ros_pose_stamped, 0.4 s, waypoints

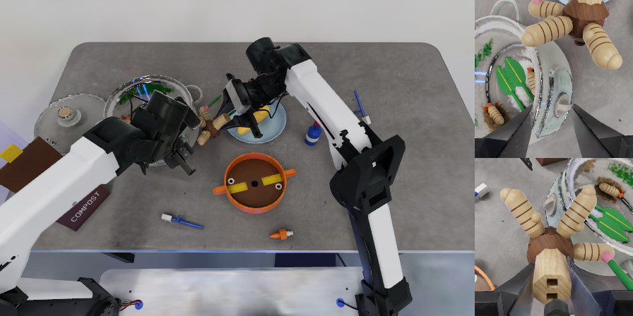R 399 38 176, -13 71 -69, 91 37 21, 26. L 340 146 197, 59 -1 -81, -64 -61 -46, 34. Camera -3 3 739, 47 0 -88, -2 -100 0
right_pose: {position: {x: 0.3990, y: 0.0382, z: 0.1762}, orientation: {x: -0.478, y: -0.784, z: -0.295, w: 0.265}}
right_gripper: {position: 0.0258}
left_pose: {position: {x: 0.3399, y: 0.1463, z: 0.1966}, orientation: {x: -0.854, y: 0.420, z: -0.277, w: 0.133}}
left_gripper: {position: 0.0343}

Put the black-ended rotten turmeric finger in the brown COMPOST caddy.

right_pose: {position: {x: 0.3990, y: 0.0381, z: 0.1759}, orientation: {x: -0.478, y: -0.784, z: -0.294, w: 0.265}}
right_gripper: {position: 0.0000}
left_pose: {position: {x: 0.3150, y: 0.1108, z: 0.2063}, orientation: {x: -0.778, y: 0.488, z: -0.336, w: 0.207}}
left_gripper: {position: 0.0361}
